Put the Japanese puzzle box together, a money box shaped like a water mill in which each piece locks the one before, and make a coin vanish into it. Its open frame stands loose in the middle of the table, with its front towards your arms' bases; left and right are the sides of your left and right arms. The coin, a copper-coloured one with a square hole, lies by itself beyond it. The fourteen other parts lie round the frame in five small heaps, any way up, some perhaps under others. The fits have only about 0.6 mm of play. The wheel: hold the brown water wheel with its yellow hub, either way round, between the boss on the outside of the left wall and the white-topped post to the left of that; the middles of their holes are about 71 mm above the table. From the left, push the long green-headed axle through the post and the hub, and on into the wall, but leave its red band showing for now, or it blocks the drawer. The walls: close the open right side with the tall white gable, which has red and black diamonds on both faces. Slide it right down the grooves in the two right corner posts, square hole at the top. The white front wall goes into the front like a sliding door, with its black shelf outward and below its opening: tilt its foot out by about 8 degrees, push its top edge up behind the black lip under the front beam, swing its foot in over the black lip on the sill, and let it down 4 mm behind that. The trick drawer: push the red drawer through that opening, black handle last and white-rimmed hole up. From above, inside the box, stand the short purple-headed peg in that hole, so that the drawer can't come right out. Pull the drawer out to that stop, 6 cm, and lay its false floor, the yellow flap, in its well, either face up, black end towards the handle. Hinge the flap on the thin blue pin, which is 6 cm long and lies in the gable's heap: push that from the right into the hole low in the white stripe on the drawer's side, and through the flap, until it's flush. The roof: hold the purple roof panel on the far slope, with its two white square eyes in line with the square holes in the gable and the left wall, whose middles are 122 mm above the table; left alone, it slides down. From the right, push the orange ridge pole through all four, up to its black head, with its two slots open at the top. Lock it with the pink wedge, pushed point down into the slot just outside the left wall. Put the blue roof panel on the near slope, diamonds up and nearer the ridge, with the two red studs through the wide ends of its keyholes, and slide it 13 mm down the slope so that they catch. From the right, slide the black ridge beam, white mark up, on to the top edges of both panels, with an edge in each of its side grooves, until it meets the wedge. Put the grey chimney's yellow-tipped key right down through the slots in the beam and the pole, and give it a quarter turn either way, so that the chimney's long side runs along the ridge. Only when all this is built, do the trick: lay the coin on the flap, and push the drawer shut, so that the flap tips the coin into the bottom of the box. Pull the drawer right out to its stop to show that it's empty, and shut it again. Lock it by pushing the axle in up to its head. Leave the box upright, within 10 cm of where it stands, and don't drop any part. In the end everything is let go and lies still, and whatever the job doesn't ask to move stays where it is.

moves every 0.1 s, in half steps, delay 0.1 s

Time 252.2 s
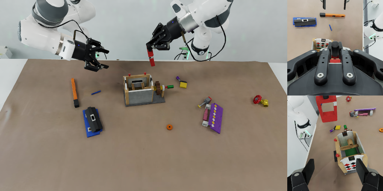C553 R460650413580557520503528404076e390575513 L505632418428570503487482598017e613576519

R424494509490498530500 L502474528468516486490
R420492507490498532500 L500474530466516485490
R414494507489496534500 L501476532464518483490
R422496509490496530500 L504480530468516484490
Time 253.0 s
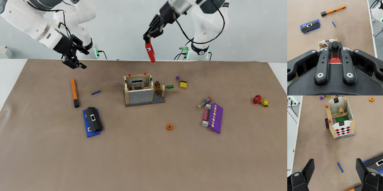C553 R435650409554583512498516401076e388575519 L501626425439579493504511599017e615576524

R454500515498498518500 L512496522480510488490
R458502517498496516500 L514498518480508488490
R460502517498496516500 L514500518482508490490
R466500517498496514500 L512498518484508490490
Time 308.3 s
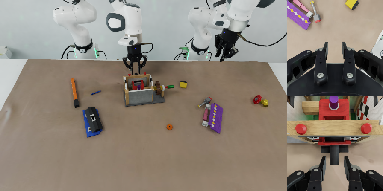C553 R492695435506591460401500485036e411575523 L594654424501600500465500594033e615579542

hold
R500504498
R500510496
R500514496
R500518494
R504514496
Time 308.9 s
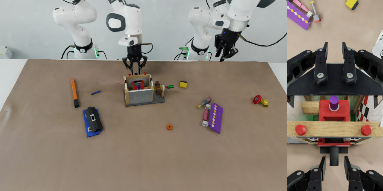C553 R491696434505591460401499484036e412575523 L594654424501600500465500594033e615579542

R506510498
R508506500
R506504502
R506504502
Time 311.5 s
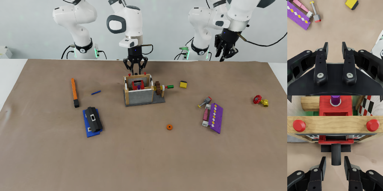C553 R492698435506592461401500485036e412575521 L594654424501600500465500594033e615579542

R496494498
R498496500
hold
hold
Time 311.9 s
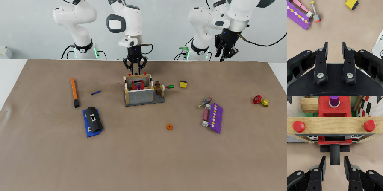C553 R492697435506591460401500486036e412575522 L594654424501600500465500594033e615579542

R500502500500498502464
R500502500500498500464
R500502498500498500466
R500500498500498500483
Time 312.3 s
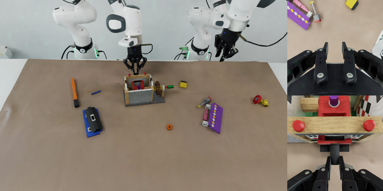C553 R492697435506591460401500486017e412575522 L594654424501600500465500594033e615579542

R500500498500498500484
R500500498500498500484
R500500498500498500484
hold
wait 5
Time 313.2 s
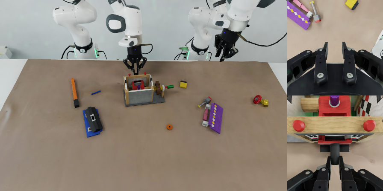C553 R492697435506591460401500485017e412575522 L594654424501600500465500594033e615579542

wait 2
R500500504
R498500510
R498500514
R498500520
R496500526
R496500528
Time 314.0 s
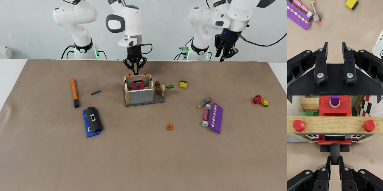C553 R492697435507591460401501484017e412575523 L594654424501600500465500594033e615579542

R495502534
R493500536
R495500532
R496500528
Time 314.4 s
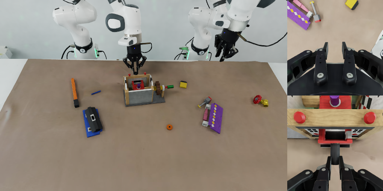C553 R491697439507591460401501484017e411575525 L594654424501600500465500594033e615579542

R496500528
R496498524
R496498526
R496498526
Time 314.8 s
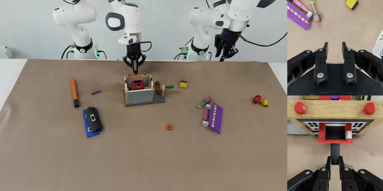C553 R491697441507591460401501484017e410575527 L594654424501600500465500594033e615579542

R496498524
R496498526
R496498526
R496498526
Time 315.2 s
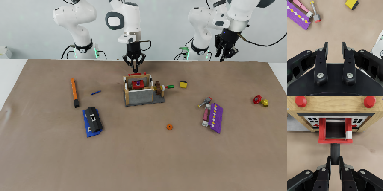C553 R491697443507591460401501483017e409575529 L594654424501600500465500594033e615579542

R496498526
R494498528
R494498526
R494498528
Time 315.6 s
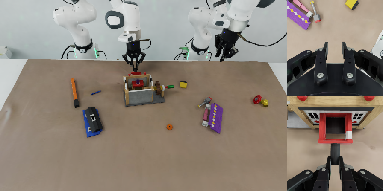C553 R490697446508591460401501483017e408575531 L594654424501600500465500594033e615579542

R494498528
R494498526
R494498526502504504490
R494496528
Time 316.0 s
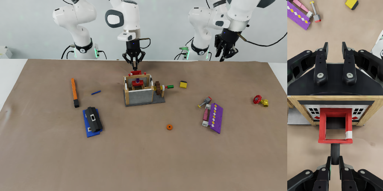C553 R490697448508591460401501483017e407576533 L594654424501600500465500594033e615579542

R494498530
R494500530
R494500530500504504490
R494502530
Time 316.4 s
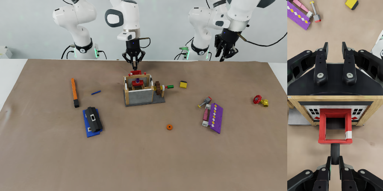C553 R490696448508591460401502484017e407576533 L594654424501600500465500594033e615579542

R494502530502504504490
R494504530502504504490
R494504530502504506490
R494504530502502506490
R494504530502502506490
R496502514502502502490 L486506504502486500525
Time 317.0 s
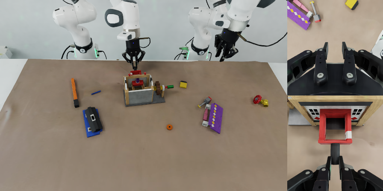C553 R490696448508591460401502483017e407576533 L594654424501600500465500594033e615579542

R498500500502500500490 L472510506506472498525
R498500500500500500516 L458528509510460496525
R500500502500500500516 L450544509512454494511
R500500504500502500516 L448566507516454492500
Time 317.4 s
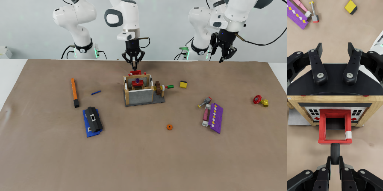C553 R490696447509591460402502483026e406576533 L589656427500600502450498587058e614579542

R502500504500502500507 L448580501516454490500
R502500506 L462570493514464492500
R500486512 L462574491512466492500
R500470520 L462578493512466492500
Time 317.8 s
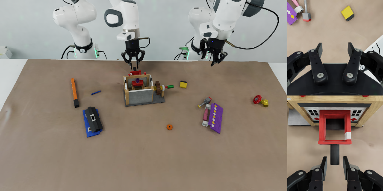C553 R490696447509591460402502483033e406576534 L582666428502600508434495575058e610577537

R496460522 L462574495510468492500
R488450520500502502500 L460580497510466490500
R480442518500504502500 L458584497510466490500
R478446516502506502500 L460582495510466492500
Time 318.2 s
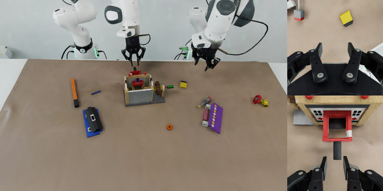C553 R490690450510592461402503483033e402576538 L576676430503599512422495563058e607576531

R462440503506514500500 L458584495510466490500
R450436491508520498500 L458584495512466490500
R444434483510522496500 L460580495512468490500
R440432477510524496500 L460576495510468490500
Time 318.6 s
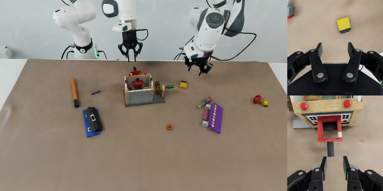C553 R484682448509592463401506491033e395578543 L570687431504598517413495549058e604576524

R438434477512526494500 L462572495510468490500
R436434475514526494500 L462570497510468490500
R454450483510520496500 L470552496508478492500
R450452481510520498500 L474548496508482492500
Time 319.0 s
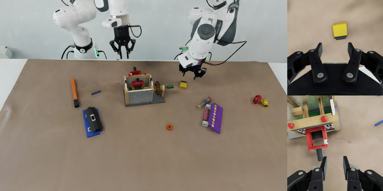C553 R474673444508594467401510504033e390580548 L566697432505598521406498535058e601576517

R444454477512522498500 L476546496508482494500
R432448469514526498500 L476548496508482494500
R444458471510522498500 L478540494506486494500
R438458469510522500500 L484542496506492496500
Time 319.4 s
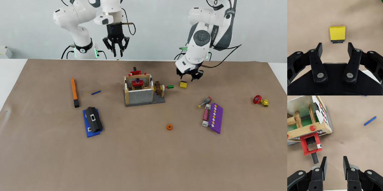C553 R467667441508595470402513514033e387581550 L564702432506597523404499527058e599576513

R433460467512524500500 L488546500504494498500
R423456463514528500500 L490550502
R438462469510522500500 L492542502
R435464467510524500500 L492530502
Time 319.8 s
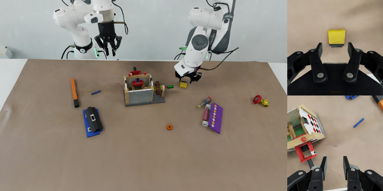C553 R457662436507596474404514525033e387582551 L564707433506597524403499526058e598576510

R431466467512526500500 L490520500
R419464461514530500500 L490514498
R434468469512524500500 L490512498
R433470465512526500500 L490512498
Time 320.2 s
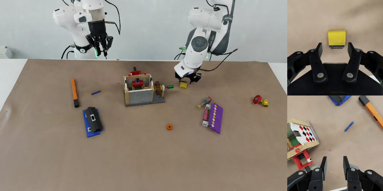C553 R448658432506597478408514537033e388582552 L564708433506597524403499525058e598577509

R429474463512528500500 L490512496
R417474457514532500500 L492510494
R435482463514526502500 L494504492
R433484459514528502500 L496500492
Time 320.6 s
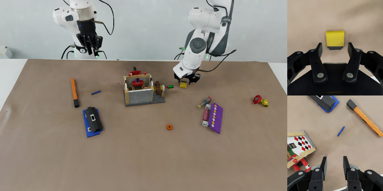C553 R437654428506598480413515547033e389582552 L563710433506597525403500525058e597577508

R429488455516530504500 L498496494
R417490447518534504500 L500496498
R433494451516530504500 L502496500
R429498447518532504500 L504496502
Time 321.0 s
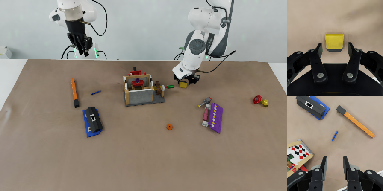C553 R428652424506598484419515557033e391581549 L562710432506597525403499525058e597577506

R425500447520534506500 L504496504
R413500443520540506500 L504498504
R405502439522542508500 L502498504
R407506441520542508500 L502498502
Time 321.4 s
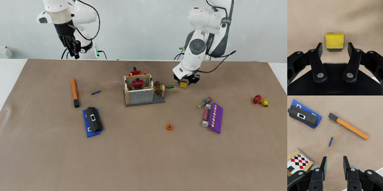C553 R418652418506599489428512568033e394578544 L562709432506597525403500525058e597577506

R415510445520538510500
R427510451518532510500
R437510459516528512500
R443510465516526512500
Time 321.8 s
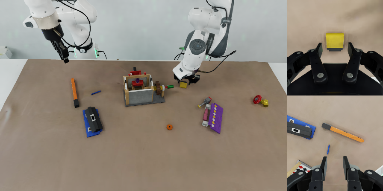C553 R409653413506600493438509578033e396576537 L563709433506597525403500525058e597577506

R448510471514524512500
R452508473514522512500
R454508475512520512500
R456508477512518512500
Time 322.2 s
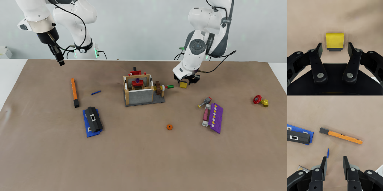C553 R406653411505600495443507582033e396575533 L563709433506597525403500525058e597577506

R456508477512518512500
R456510477512516510500
R462508479512514510500
R466508483510512510500
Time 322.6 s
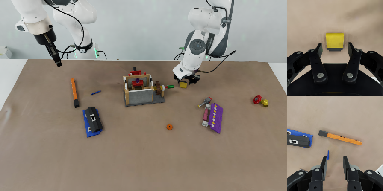C553 R403654410505600497446505584033e397575531 L563709433506597525403500525058e597577506

R470506486510512512500
R474506486510510512500
R474506488508510512500
R474506488508510510500
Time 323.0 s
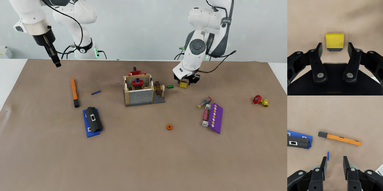C553 R402654409504600498447504585033e397575530 L562709432506597525403500525058e597577506

R480506486508508508500
R486506488506504506500
R494504492504502504500
hold
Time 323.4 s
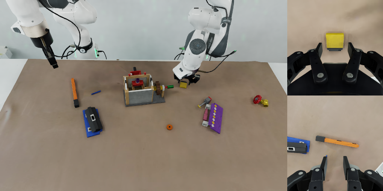C553 R400655407500600501450499587033e397574526 L562709432506597525403500525058e597577507

hold
R500496506
R500496506
R500496506
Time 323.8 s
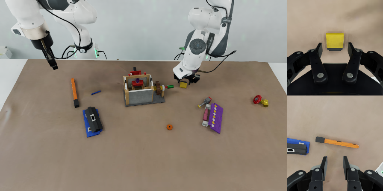C553 R400655407500600502450499587033e398574525 L562709432506597525403500525058e597577507

R500496506
R500496506
R500496506
R500496506
R500498506
R500500506
R500504506
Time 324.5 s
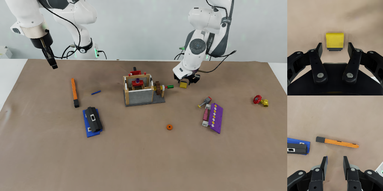C553 R400654407500600501450499587033e398574526 L562709432506597525403500525058e597577507

R500506504
R500506504
R500506502
hold
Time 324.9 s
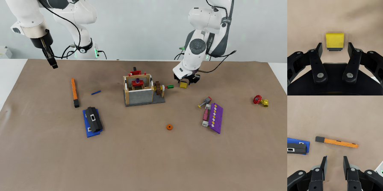C553 R400654408500600501450499587033e398574526 L562709432506597525403500525058e597577507

hold
hold
hold
hold
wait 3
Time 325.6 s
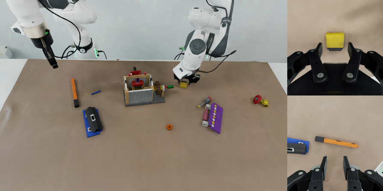C553 R400655408500600501450499587033e398574526 L563709433506597525403500525058e597577507

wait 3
L500502500
L500506502
L500506502
L500506500
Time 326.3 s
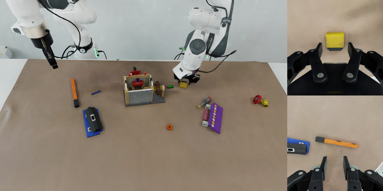C553 R400655408500600501450499587033e398574526 L563710433506596526403500525058e597577507

L498504498
L498504498
L498504496
L498504496
L498504496
L498502498
hold
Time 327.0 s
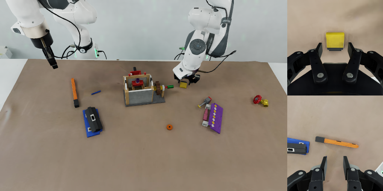C553 R400655408500600501450499587033e398574526 L563710433506597525403500525058e597577507

L500508500
L500512502
L500516504
L500520504
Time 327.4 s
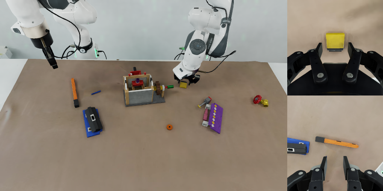C553 R400655408500600501450499587033e398574526 L563711433506597525403500525058e597577507

L498516502
L498512500
L496508498
L496508498
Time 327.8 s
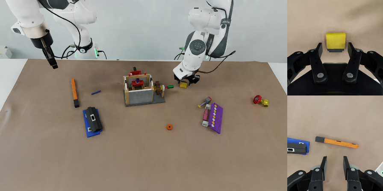C553 R400655408500600501450499587033e398574526 L563712434506597524403500525058e597577506

L496508498
L496506498
L496504498
L496502496
L496498496
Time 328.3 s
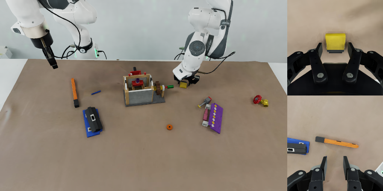C553 R400655408500600501450499587033e398574526 L563713434506597525403500525058e596577506

L498496496
L498496496
L498498496
hold
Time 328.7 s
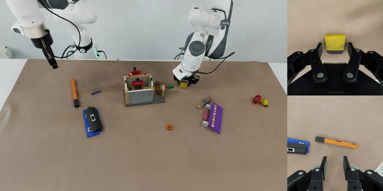C553 R400655408500600501450499587033e398574526 L563713433506597525403500525058e596577505

hold
hold
hold
L502498502502500498460
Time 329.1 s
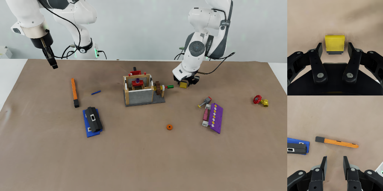C553 R400655408500600501450499587033e398574526 L563713433506597525403499525058e596577505

L502498502502500498460
L500498502500500498460
L500498502500500500460
L500500502500500500461
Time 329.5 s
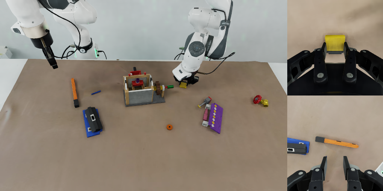C553 R400655408500600501450499587033e398574526 L563713433506597525403500525039e596577505

L502500502500500500461
L502500502500500500461
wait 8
L500488500
L500476500
L498454498
L498432498
